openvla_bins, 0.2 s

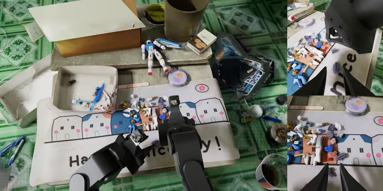R 84 85 782, -10 -20 98, 99 -14 7, 20. L 14 141 753, 70 -23 68, 60 70 -38, 30. Camera 787, 0 -47 -88

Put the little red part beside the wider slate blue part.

119 126 131 128 128 129 49 135 127 130 127 132 137 75
